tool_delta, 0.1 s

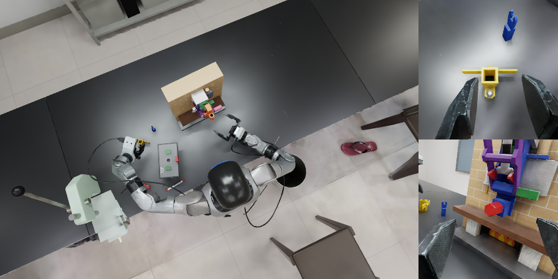R 41 1066 314, -87 -24 43, 48 -20 85, 82. L -338 1114 226, 23 69 69, 95 0 -31, 41. Camera 1189, -1 98 22, 100 1 0

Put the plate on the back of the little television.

R500500500500500500501 L483490503502498500501
